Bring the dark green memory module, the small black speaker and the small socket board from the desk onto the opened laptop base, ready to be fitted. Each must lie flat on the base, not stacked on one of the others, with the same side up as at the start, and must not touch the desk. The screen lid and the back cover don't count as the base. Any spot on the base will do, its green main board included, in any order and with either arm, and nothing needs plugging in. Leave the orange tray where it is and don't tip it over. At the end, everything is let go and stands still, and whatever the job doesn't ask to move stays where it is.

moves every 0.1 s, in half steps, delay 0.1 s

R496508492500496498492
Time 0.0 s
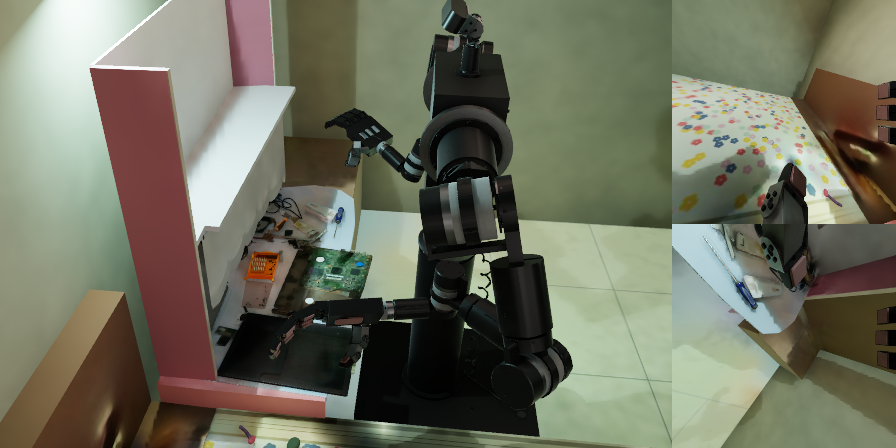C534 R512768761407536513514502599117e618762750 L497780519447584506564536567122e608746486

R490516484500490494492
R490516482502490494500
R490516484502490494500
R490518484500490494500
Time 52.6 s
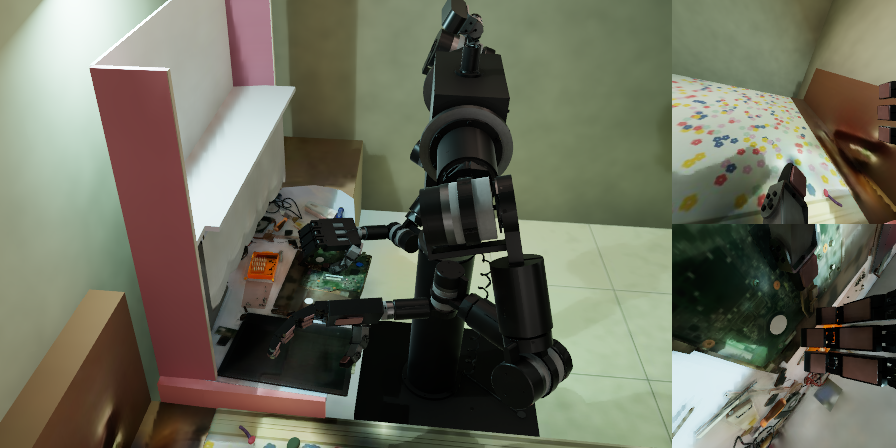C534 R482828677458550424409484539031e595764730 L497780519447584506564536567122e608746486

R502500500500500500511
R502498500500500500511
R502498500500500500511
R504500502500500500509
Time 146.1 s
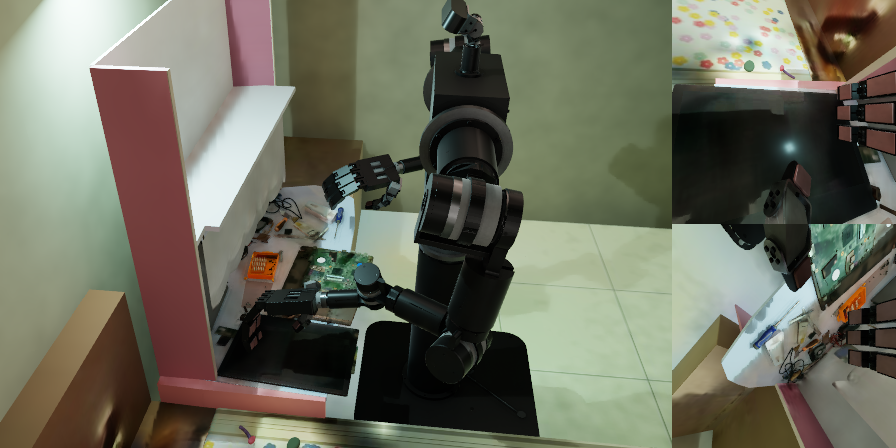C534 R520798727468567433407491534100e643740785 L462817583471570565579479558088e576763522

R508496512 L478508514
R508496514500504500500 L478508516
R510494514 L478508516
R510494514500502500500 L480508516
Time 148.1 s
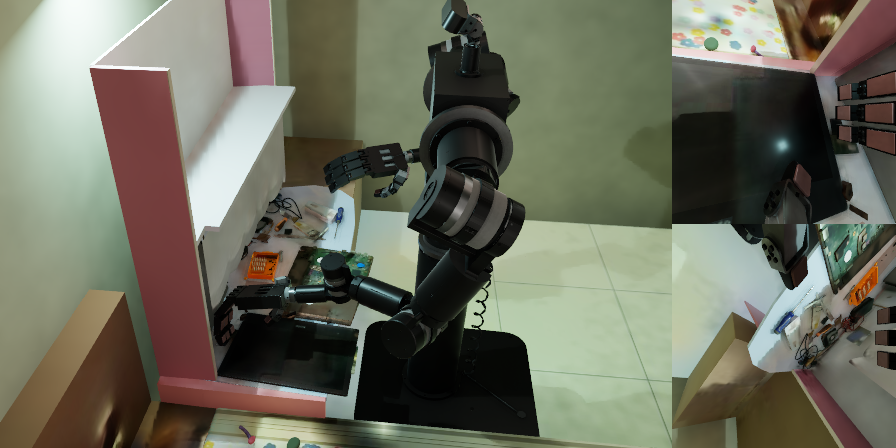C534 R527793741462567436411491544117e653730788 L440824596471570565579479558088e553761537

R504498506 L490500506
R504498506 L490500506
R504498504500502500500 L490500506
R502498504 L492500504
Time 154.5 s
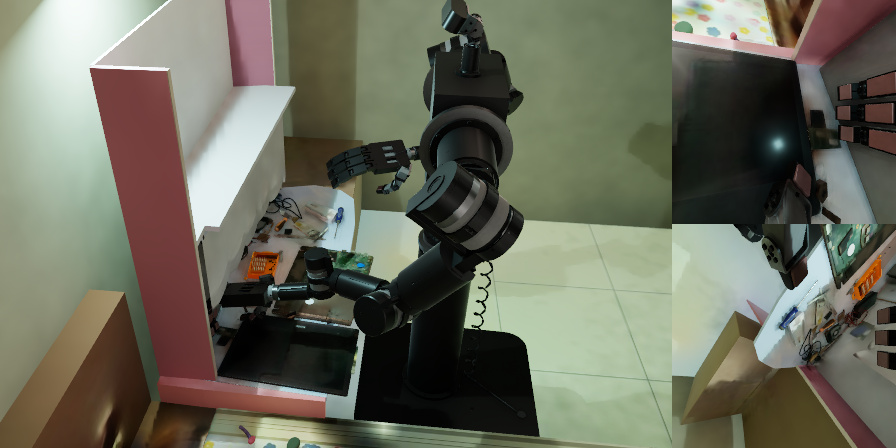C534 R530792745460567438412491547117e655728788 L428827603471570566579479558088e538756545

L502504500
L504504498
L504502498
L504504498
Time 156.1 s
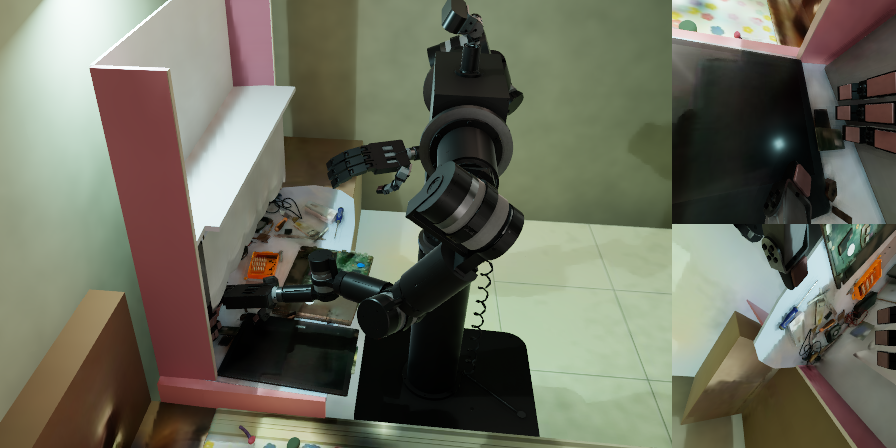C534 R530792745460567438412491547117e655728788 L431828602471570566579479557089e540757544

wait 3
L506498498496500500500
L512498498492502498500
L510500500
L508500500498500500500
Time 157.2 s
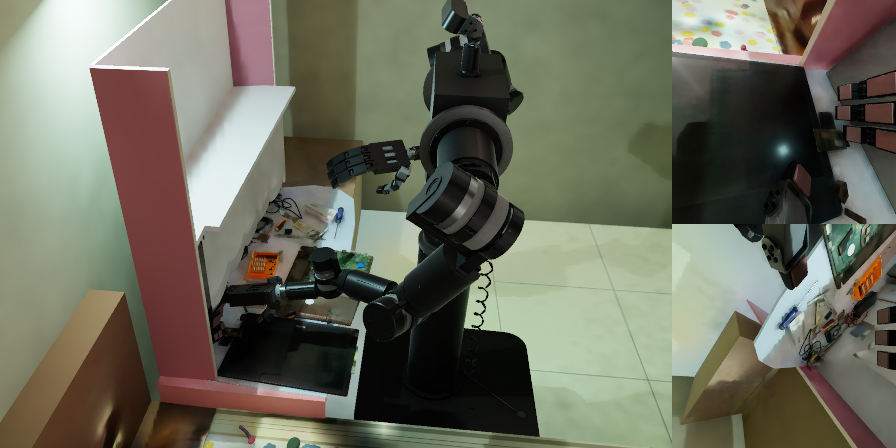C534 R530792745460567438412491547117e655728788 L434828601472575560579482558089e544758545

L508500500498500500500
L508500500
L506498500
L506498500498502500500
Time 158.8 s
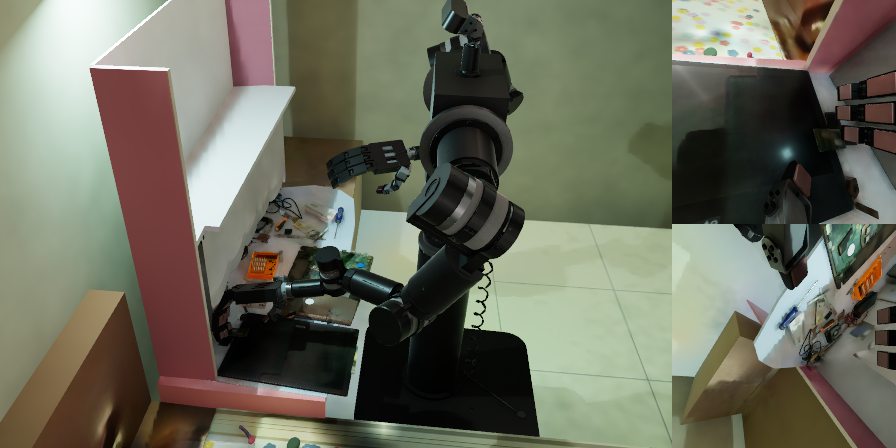C534 R530792745460567438412491547117e655728788 L438827600474578557580484558088e547759543

hold
hold
hold
hold
L502492500
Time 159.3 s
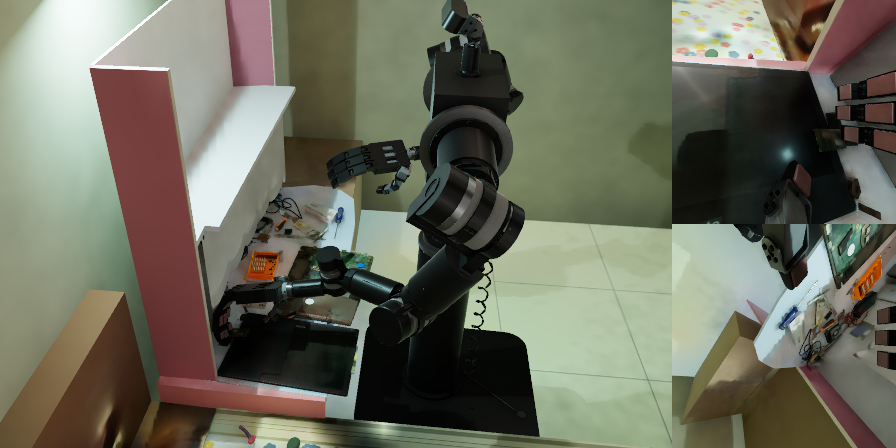C534 R530792745460567438412491547117e655728788 L439827600474578556580485559088e547759543

L502484498
L504484498
L508486498500502500500
L512490498
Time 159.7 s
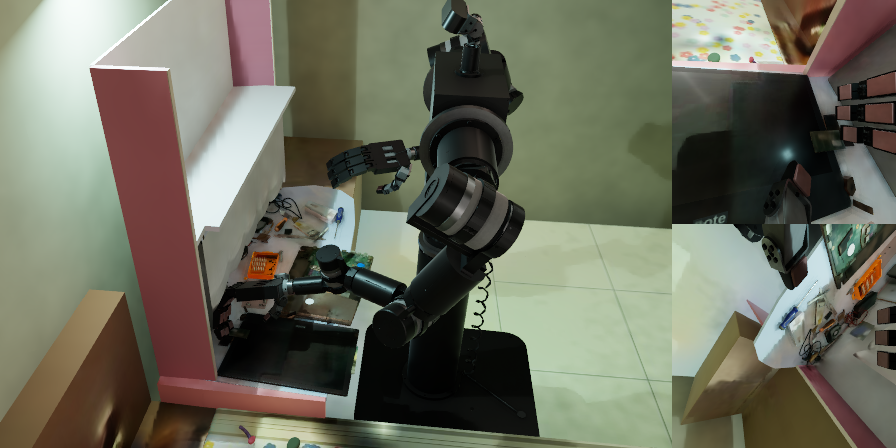C534 R530792745460567438412491547117e655728788 L439824600474579556580485558088e549759543

L512494496
L508496496
L508498498500496500500
L510498498500494500500
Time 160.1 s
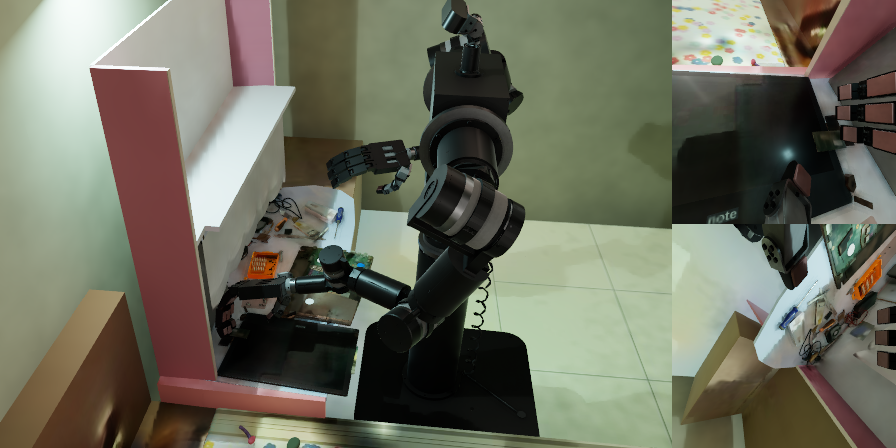C534 R530792745460567438412491547117e655728788 L442823599474579556580485558088e552760542

L510500500500496500500
L508500500
L508500500500496500500
L508500500
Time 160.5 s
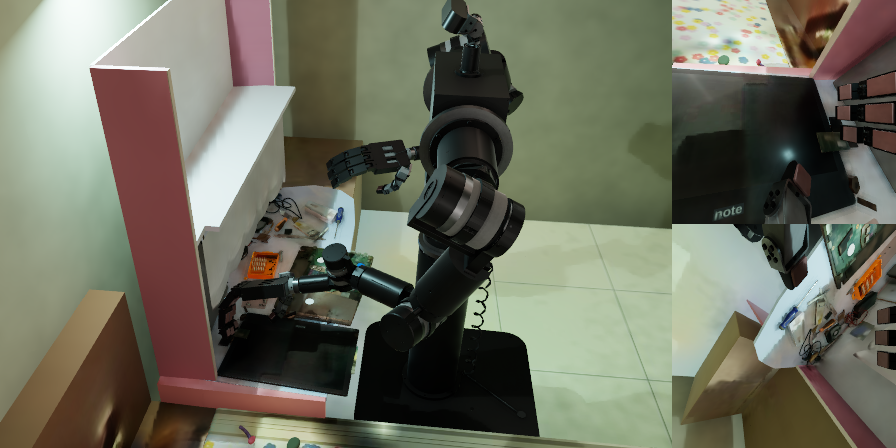C534 R530792745460567438412491547117e655728788 L444823599472578555578485561088e553760543

L506500500
L506500500500498500500
L506500500
L504500500500498500500
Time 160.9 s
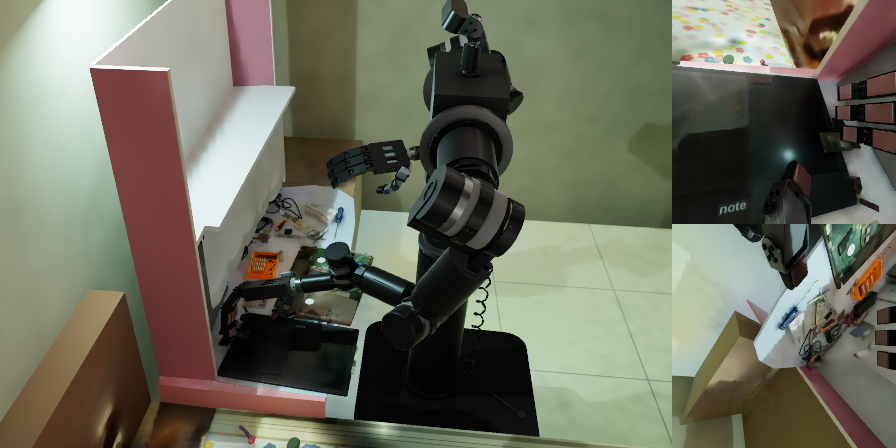C534 R530792745460567438412491547117e655728788 L445823599471578555577485562088e554760543

L502500500
L504500500500498500500
L504500500
L504500500500498500500e494502494
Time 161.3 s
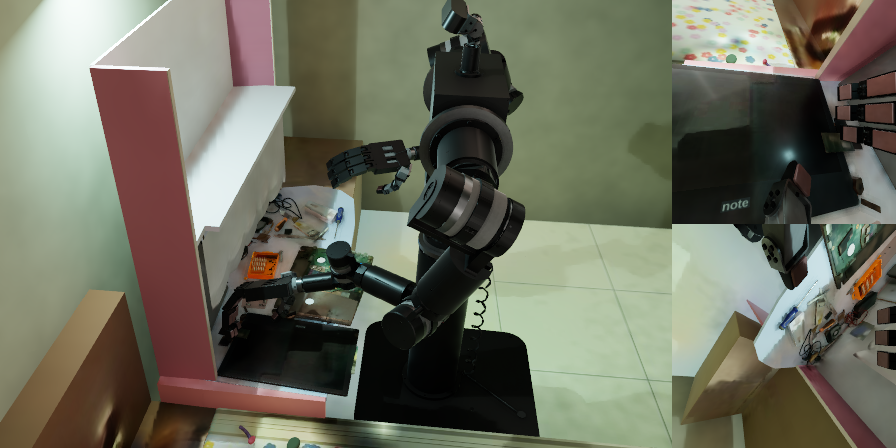C534 R530792745460567438412491547117e655728788 L446823598470578554576485564088e555760544

L504500500e492502494
L504498500500498502500
L504498498
L504500500500498500500
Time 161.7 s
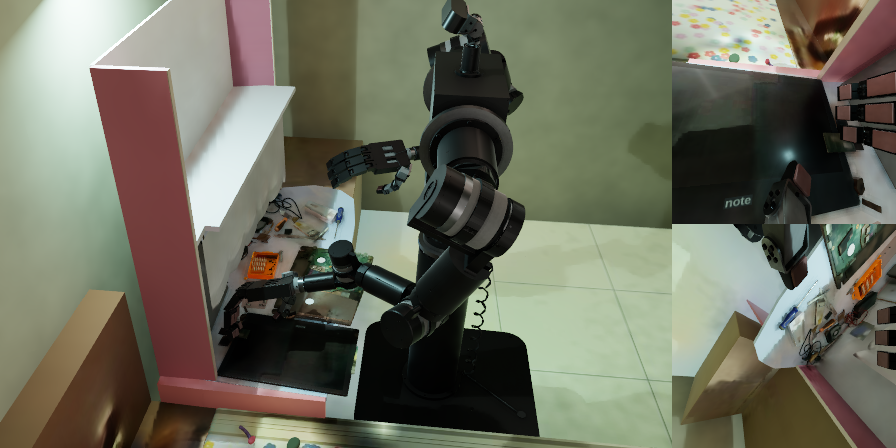C534 R530792745460567438412491547117e655728788 L447823598469578554575485565088e554760543

L504500500
hold
hold
hold
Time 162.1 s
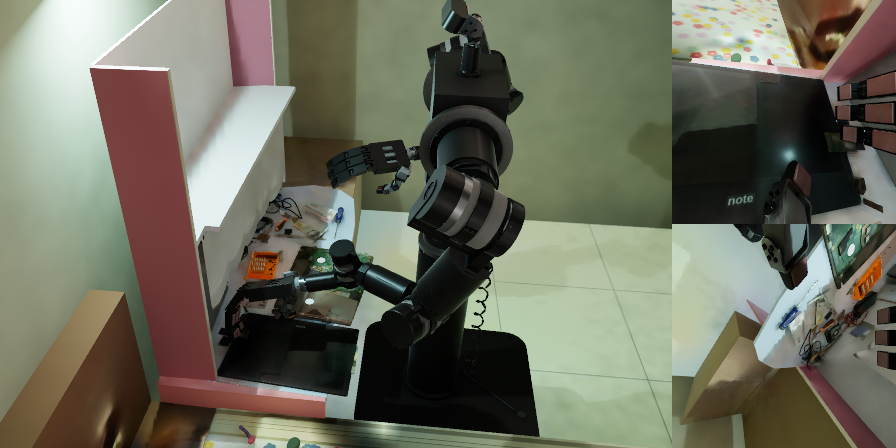C534 R530792745460567438412491547117e655728788 L447823598468578554574485565088e555760544

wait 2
L502506500498498498500
L502510502
L500510502
L502510500
L504510500
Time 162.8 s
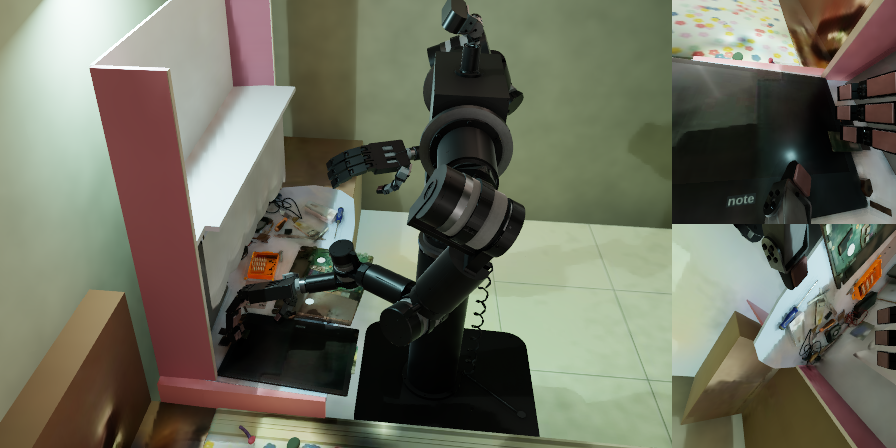C534 R530792745460567438412491547117e655728788 L448825598469579553573485566088e554760545

L504510500
L510506492500508500500
L518502484500516500500
L520502478500518500500
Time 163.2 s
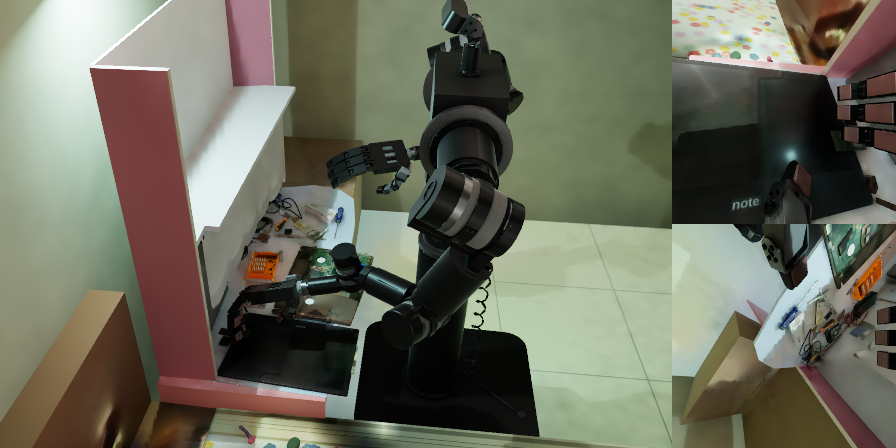C534 R530792745460567438412491547117e655728788 L450826598471579554576485563088e556761541

L518500482500520500500
L516504480500520500500
L514504480500520500500e504508434
L510502480500522500500
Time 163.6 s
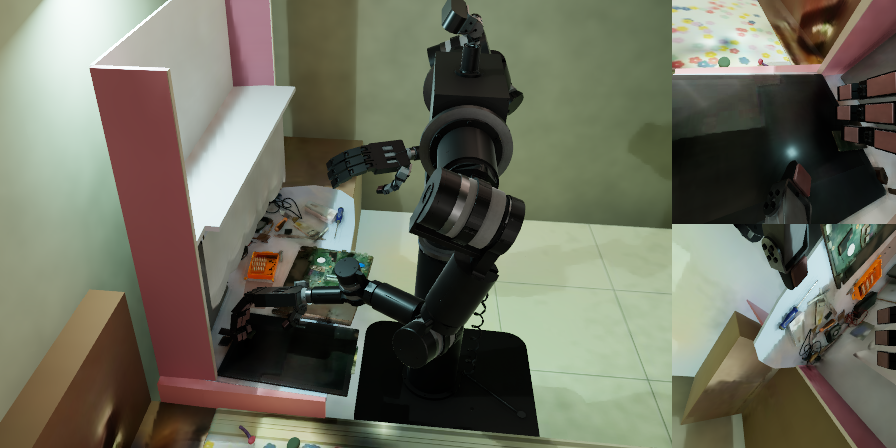C534 R530792745460567438412491547117e655728788 L453826594480579558585485550089e560763528

L506500480500526500500
L504502478500528500500
L500500480500530500500
L498500478500530500500
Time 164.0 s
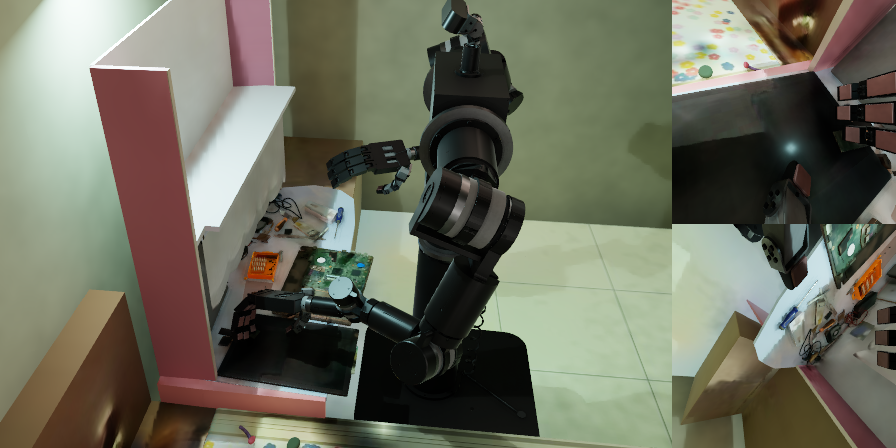C534 R530792745460567438412491547117e655728788 L455826590493579561594485530088e556763510

L496500478500530500500
L496500478498528500500
L496500478498528500500
L496500486500516500500
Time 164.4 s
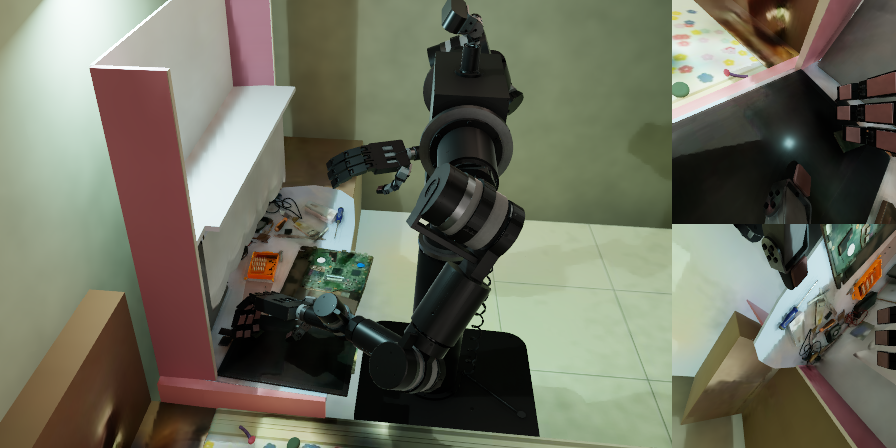C534 R530792745460567438412491547117e655728788 L455826587507579561599485508088e543757493

L492500488500516502500
L496500492500528500500
L488500488498530500500
L484500488498528502500
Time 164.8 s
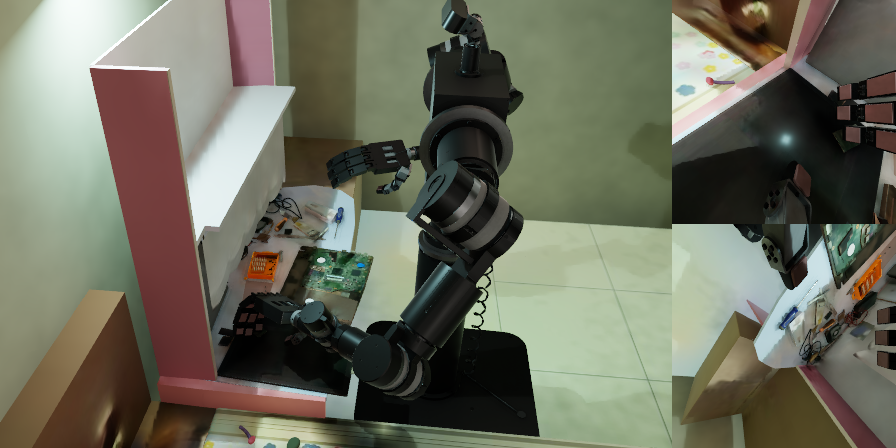C534 R530792745460567438412491547117e655728788 L455826585518578559598485490088e533751484

L490500492500516502500
L492500496500514500500
L492500498500520500500
L490498496498518500500
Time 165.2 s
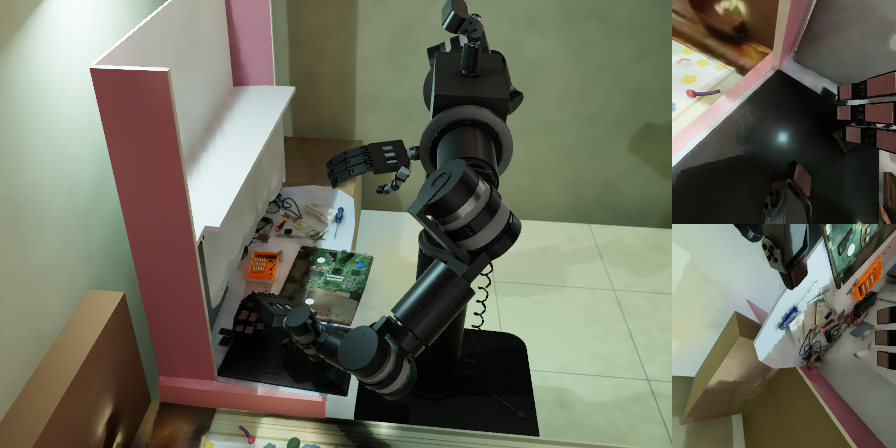C534 R530792745460567438412491547117e655728788 L453826584527578556595485474088e526746481

L492500496498516500500
L490500498500518502500e504508512
L492500496500514500500e510514516
L494502496500512500500
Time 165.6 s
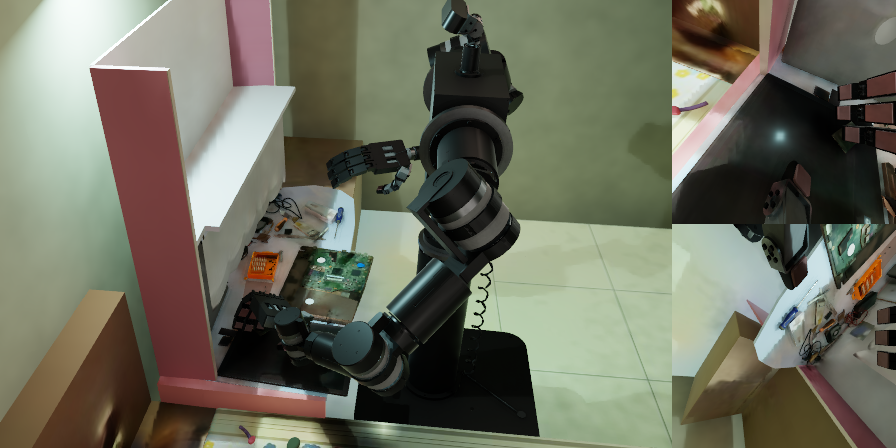C534 R530792745460567438412491547117e655728788 L451826583535579551591485462088e522745482

L494500498500512500500
L494500500500512500500
L494500500500512500500e504512520
L494500498500510500500e510516522
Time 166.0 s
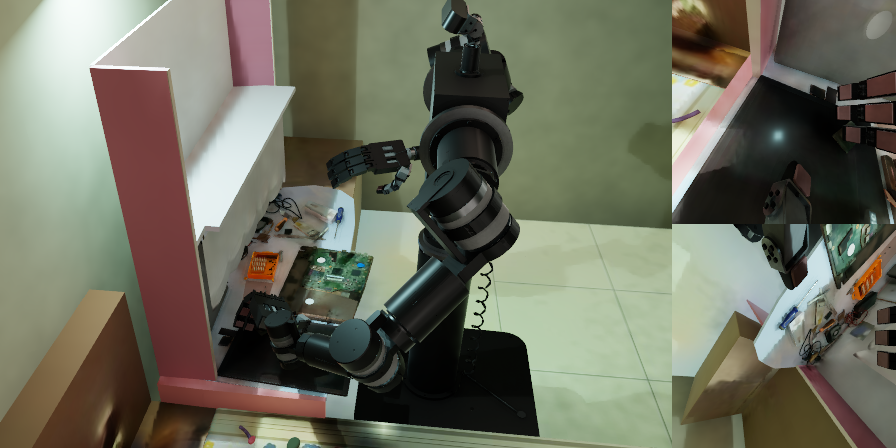C534 R530792745460567438412491547117e655728788 L450826583539579547587485453088e520745485

L496500498500510500500
L498500500500506500500
L496500500500506500500
L496500498500512500500e498508526
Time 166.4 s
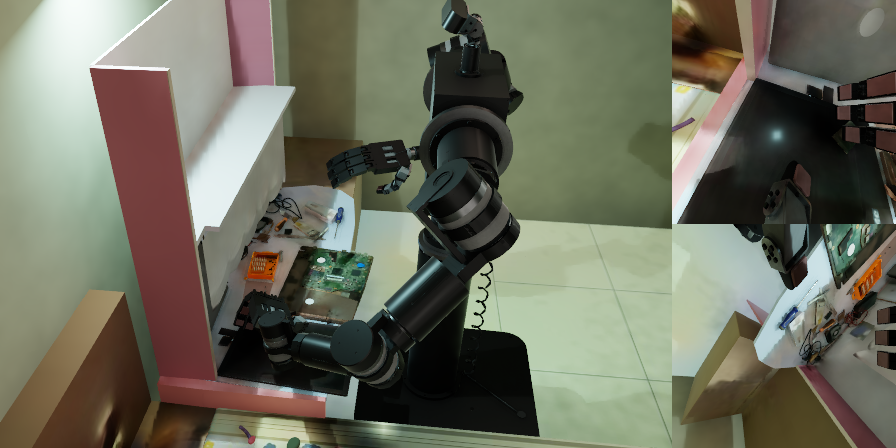C534 R530792745460567438412491547117e655728788 L449826583542579545584485447088e520746488

L494500498500512500500e498510530
L494500500500510500500
L494500500500512500500
L496500500500506500500
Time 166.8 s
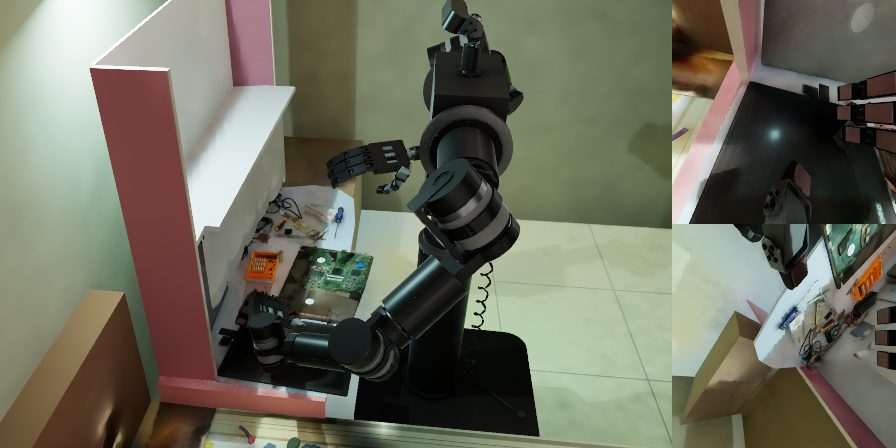C534 R530792745460567438412491547117e655728788 L449826582546579541578485440088e518747493

hold
Le506506506
Le506506506
hold
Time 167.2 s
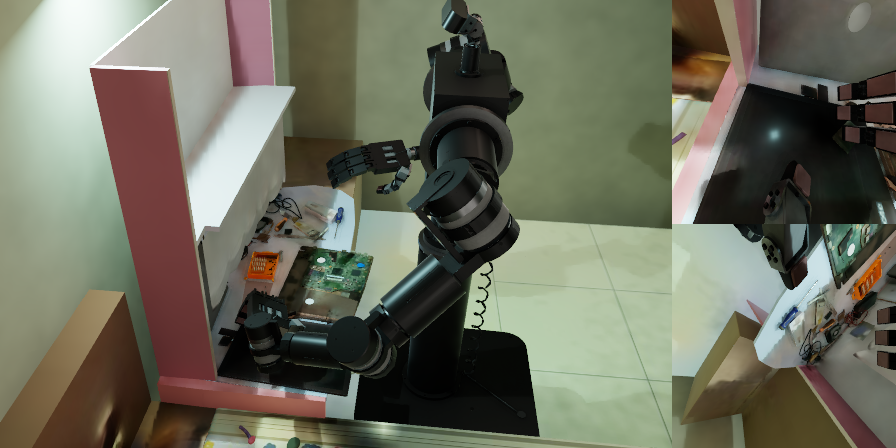C534 R530792745460567438412491547117e655728788 L448826582547579540577485439088e517746495

hold
hold
hold
L500492500
L500484500
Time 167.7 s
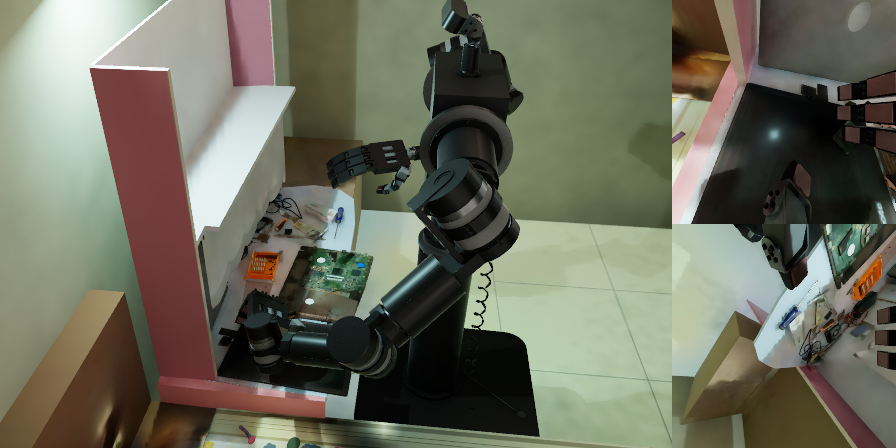C534 R530792745460567438412491547117e655728788 L448826583547579540577485439088e517746494

L498482500500502500500
L498482500
L508490506500486500500
L520496512498472502500
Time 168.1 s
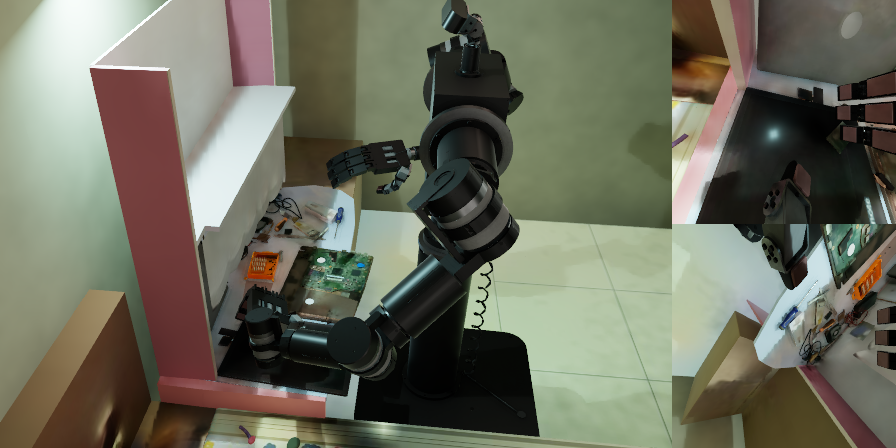C534 R530792745460567438412491547117e655728788 L448822583547578541578485440088e518746492

L518500506498482502500
L516500506498482502500e544518490
L518498510496470502500e554522488
L516498506498482502500
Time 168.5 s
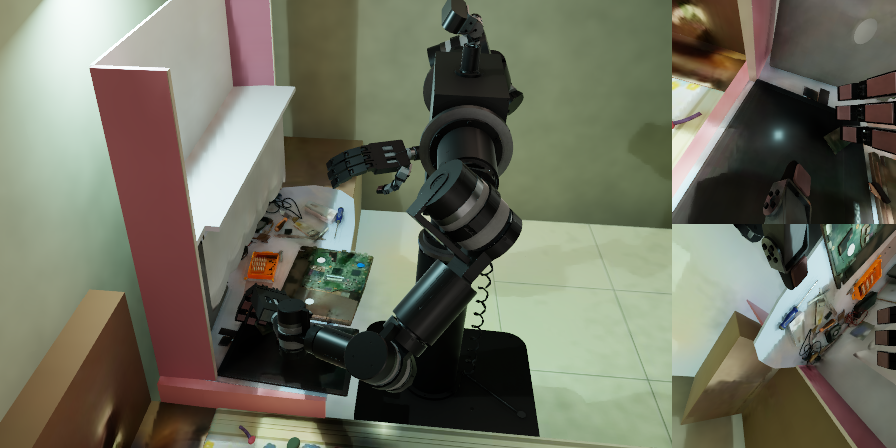C534 R530792745460567438412491547117e655728788 L452822586538579548589484457088e528750487

L514496508498484502500
L514496510496470502500
L512496508496482504500
L512490512498482506500e586546554
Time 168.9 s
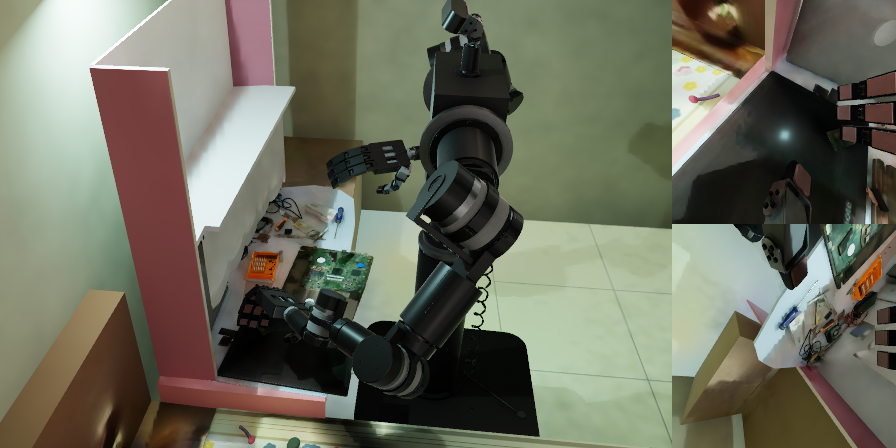C534 R530792745460567438412491547117e655728788 L456823587530580552594482472088e536753487

L514494512498470504500
L512500506496480502500
L516504508498478500500e592526594
L510498508498468502500
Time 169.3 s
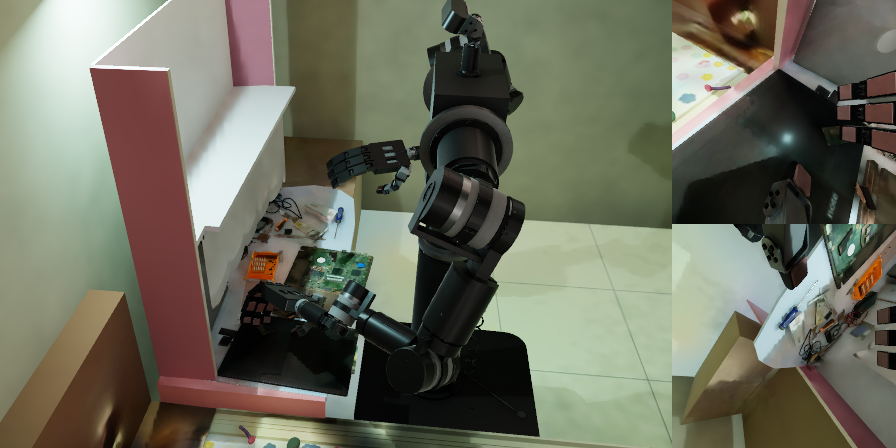C534 R530792745460567438412491547117e655728788 L459821591519582554598485488088e556761502

L516504512500478498500
L510504506500480498500
L508504504500474498500
L510506506500476498500
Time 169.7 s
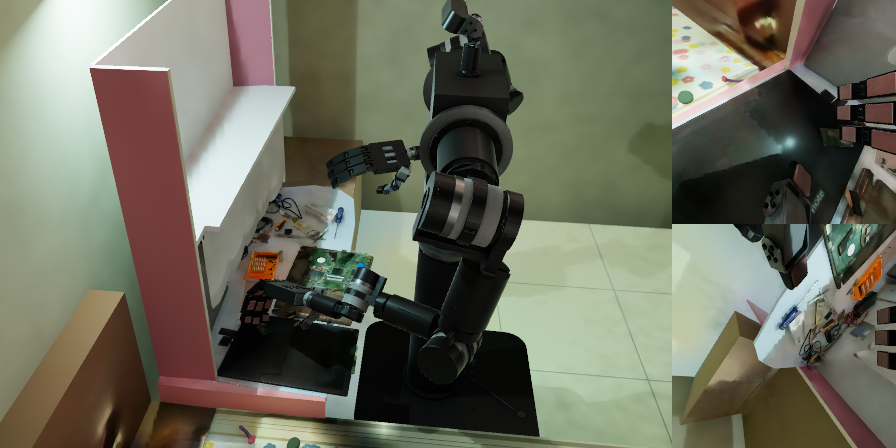C534 R530792745460567438412491547117e655728788 L461821594509582557599486505088e572763524

L510506506500478498500
L510506504500478498500
L510508502498480496500
L510508504498484496500
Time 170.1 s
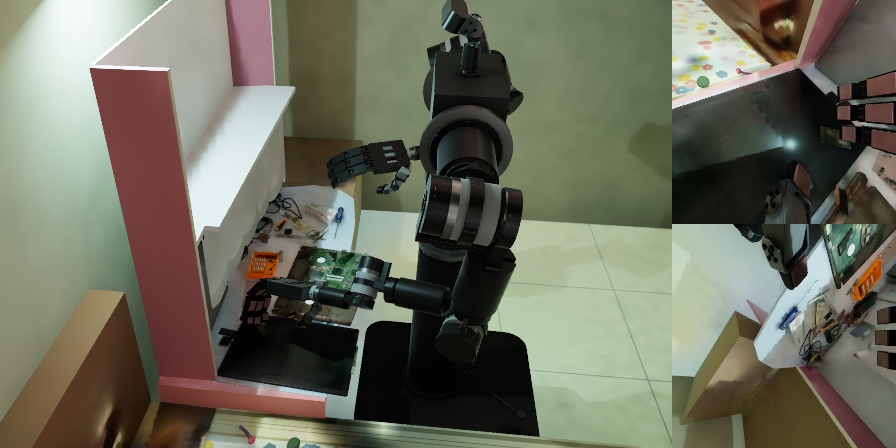C534 R530792745460567438412491547117e655728788 L463821597500582558597486521088e581759542

L510508500500484498500
L510510498500484498500
L510510498498486496500
L508510496498488496500
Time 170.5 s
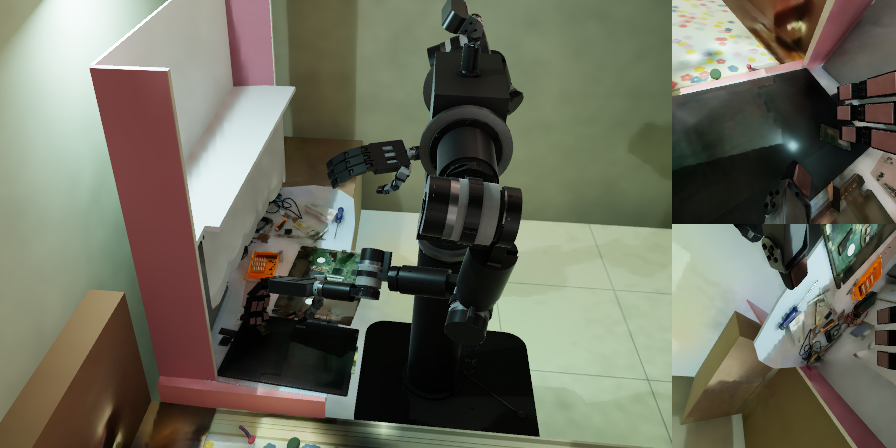C534 R530792745460567438412491547117e655728788 L464820599493581558594486531088e585754554

L508510496498490498500
L508510496498490498500
L508510494500492496500
L508510494498492496500
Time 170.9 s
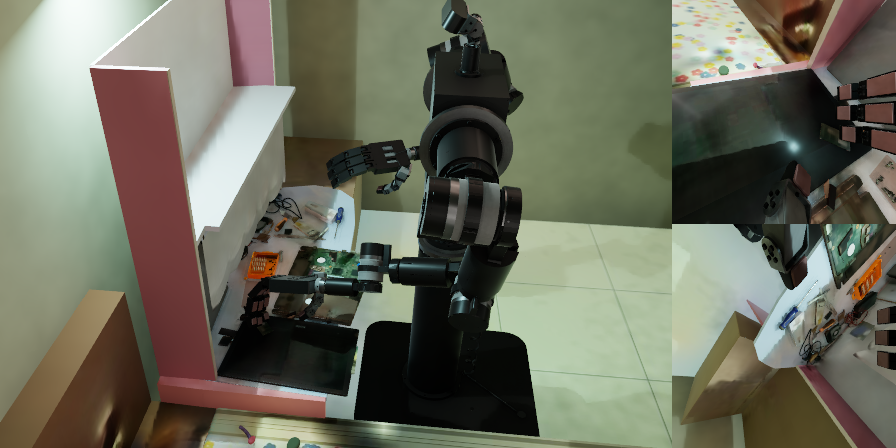C534 R530792745460567438412491547117e655728788 L464820601490581557592485537088e586750561

L508512492498492498500
L510512494500494498500
L508510492498494496500
L508510494498492496500
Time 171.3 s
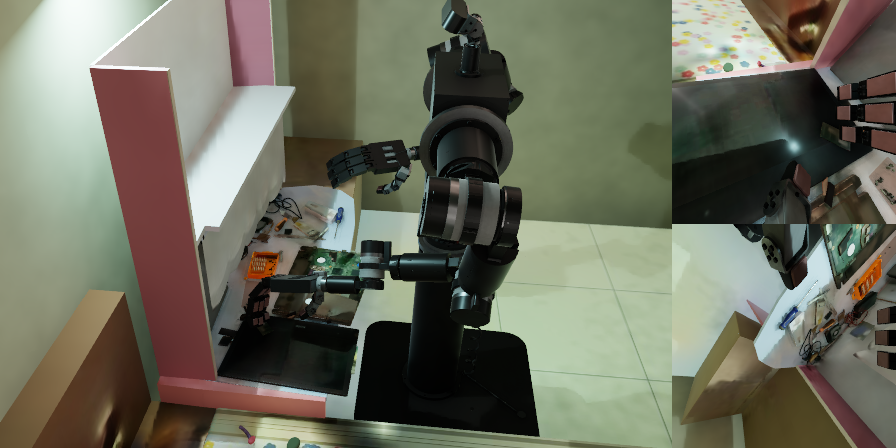C534 R530792745460567438412491547117e655728788 L465821602487581557590485541088e587748564

L508510494498492498500
L508510494498494498500
L508512494498494496500
L508512494498494496500
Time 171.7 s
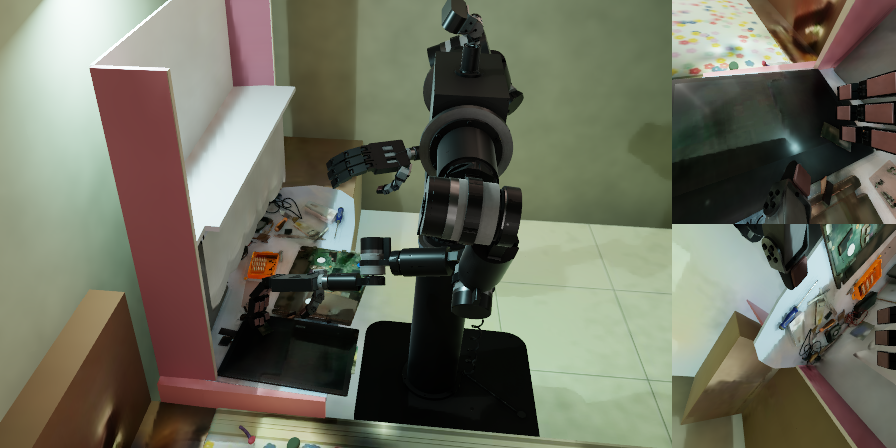C534 R530792745460567438412491547117e655728788 L466821603484581556588486546088e587746568

L508510494500494498500e502498502
L510510494500492498500
L510510494498492496500
L508510494500496496500
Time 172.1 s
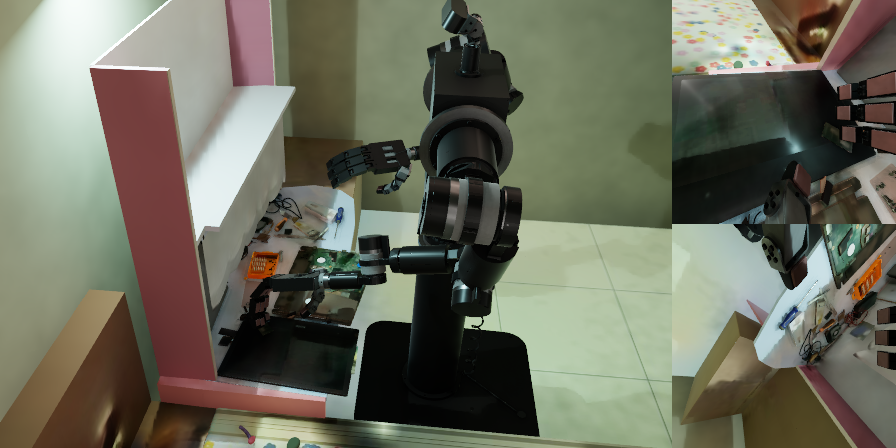C534 R530792745460567438412491547117e655728788 L466821603482582555586486549088e587745569

L506510494
L504510490
L504510490
L506510490
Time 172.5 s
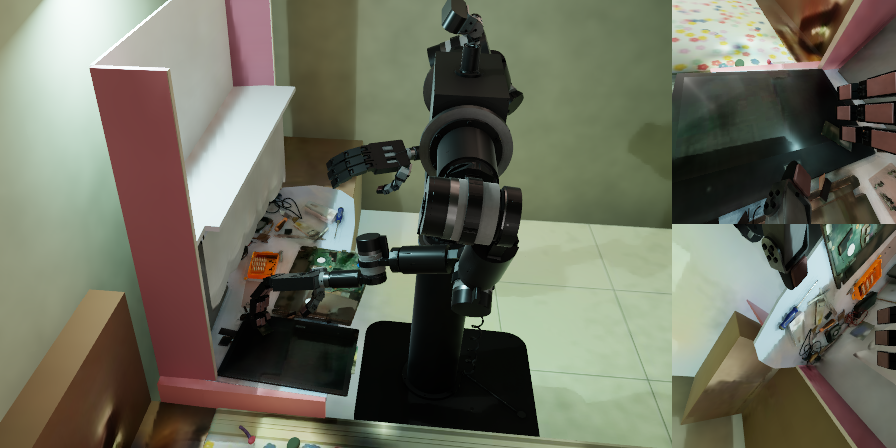C534 R530792745460567438412491547117e655728788 L466821604482581555585485550088e587745569

L504506494
L502504496
hold
hold
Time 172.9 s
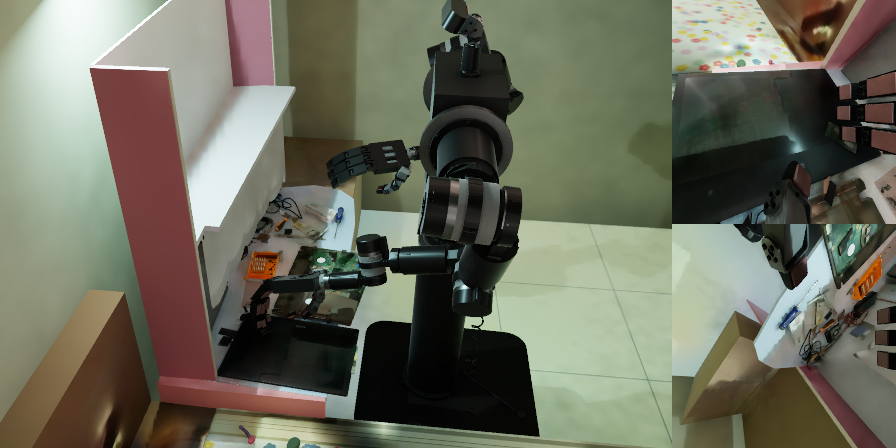C534 R530792745460567438412491547117e655728788 L467822603482582555585485550088e587745569

hold
L500504498
L498508498500498500500
L498510498
L500510500
L502510500
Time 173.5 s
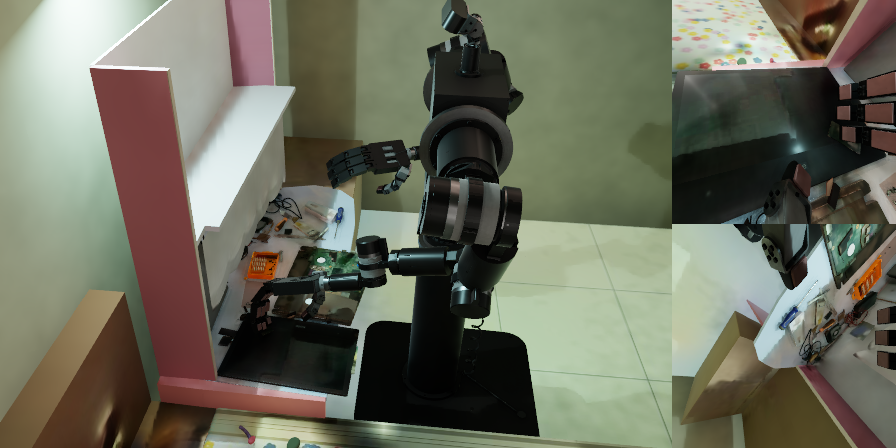C534 R530792745460567438412491547117e655728788 L467824602482582555585485551088e586746568

L504510500
L500506496500512500500
L498502494500524500500
L498502488498526500500
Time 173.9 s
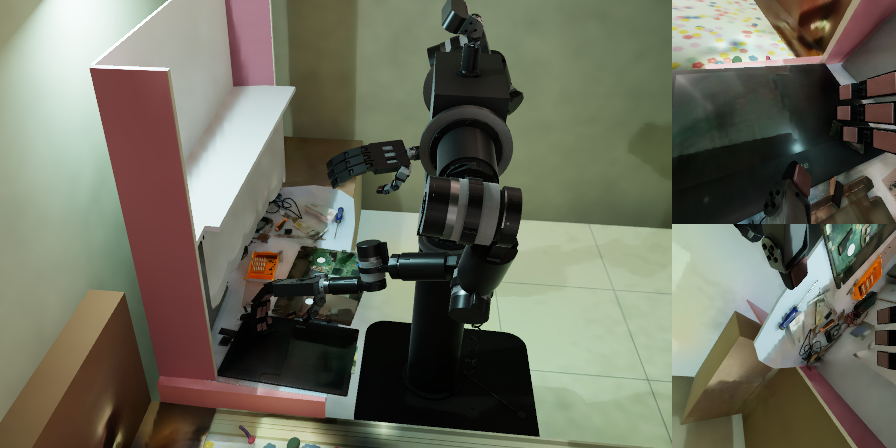C534 R530792745460567438412491547117e655728788 L467825602486582556588484545088e586749564

L498502488498526500500
L498502490500526500500
L498500490500526500500
L494500490498526500500e480524448
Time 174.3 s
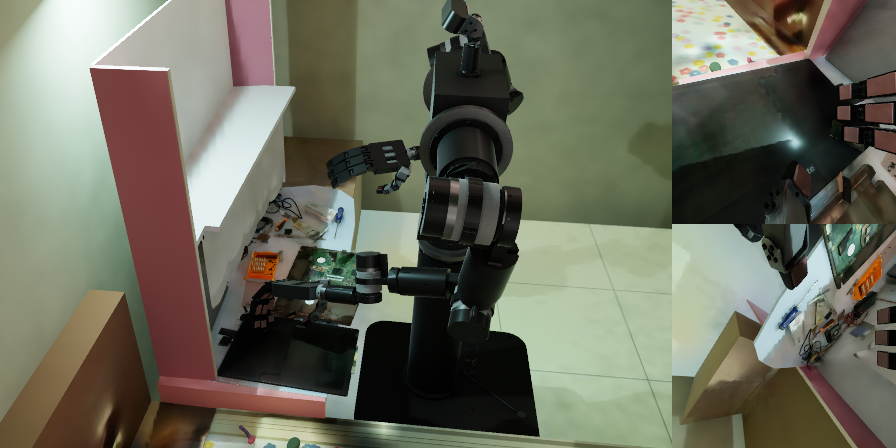C534 R530792745460567438412491547117e655728788 L467825601498582558595484526088e585754553

L492500492498526502500e474522448
L494500494500514500500
L494500494500510500500
L494500498500514500500
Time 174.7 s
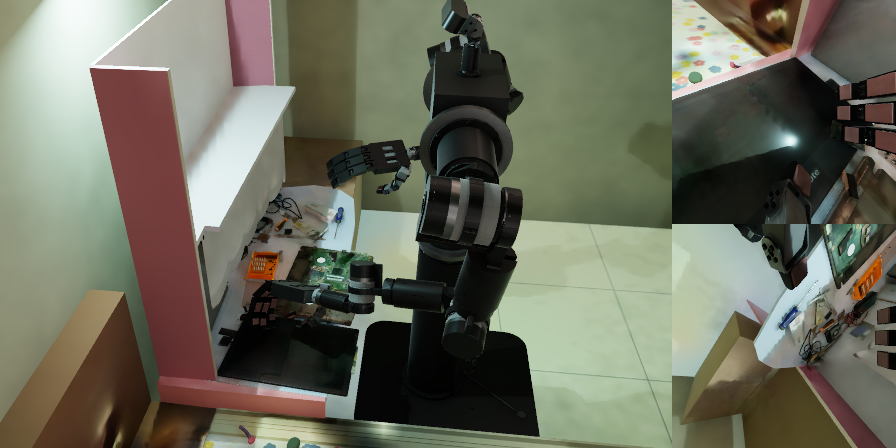C534 R530792745460567438412491547117e655728788 L466825600507582557598484511088e581758544

L494500496500514500500
L494500496500510500500
L494500496500510500500
L496498498500512502500e478510464
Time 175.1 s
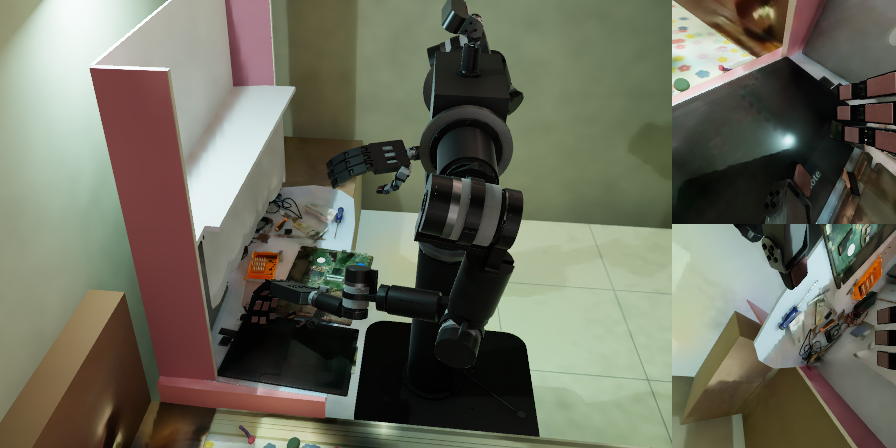C534 R530792745460567438412491547117e655728788 L465825599512582556599484501088e577761537

L494500496498512502500
L494500498500512500500
L494500498500510500500
L494500496498508500500
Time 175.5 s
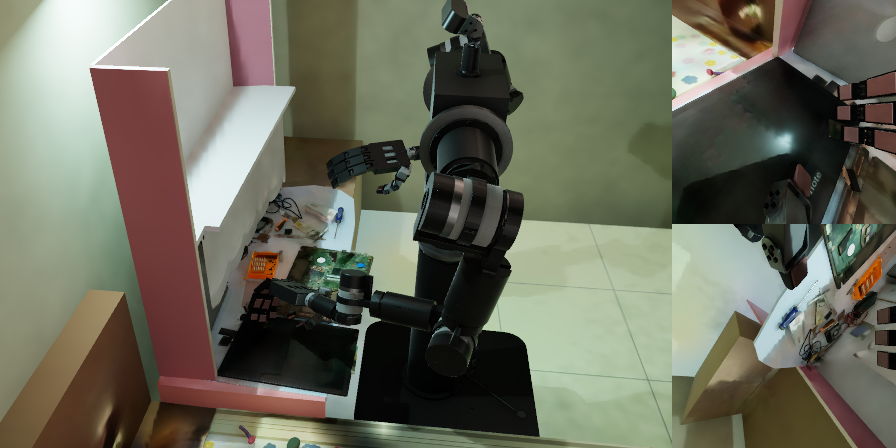C534 R530792745460567438412491547117e655728788 L464825599517582555599485492088e572762530

L496500498500510500500
L496500498500512500500
L494500496500512500500
L494500498500510500500
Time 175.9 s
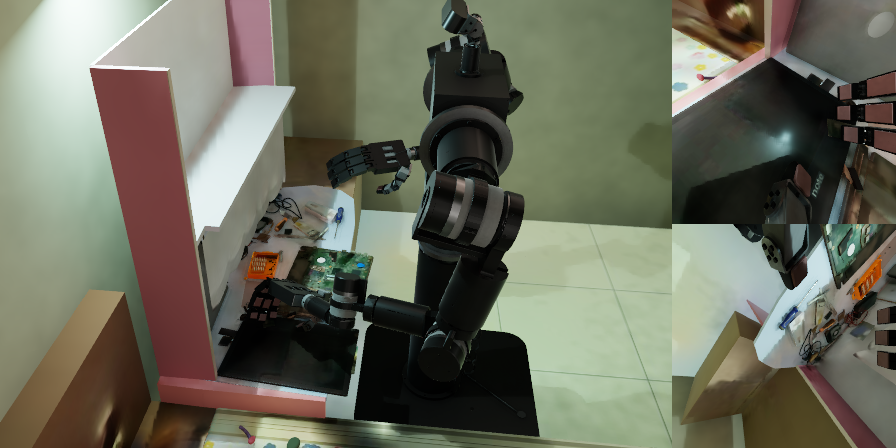C534 R530792745460567438412491547117e655728788 L463825599522582553598484484088e567763526

L496500498
hold
hold
hold
